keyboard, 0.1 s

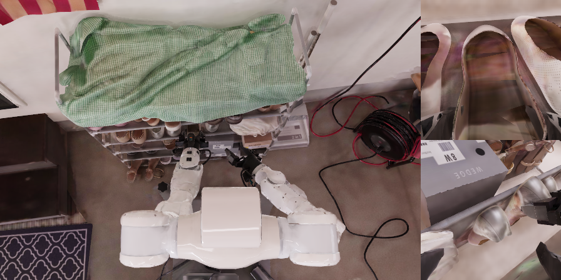R 119 1431 442, -56 42 71, -79 -54 -30, 87. L -69 1483 539, 4 54 84, 100 0 -5, 64. Camera 1362, 1 95 32, 100 -1 0

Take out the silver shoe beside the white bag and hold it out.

R> f1 i4 q3 l5 L> a3 r4 s13 e1 x40
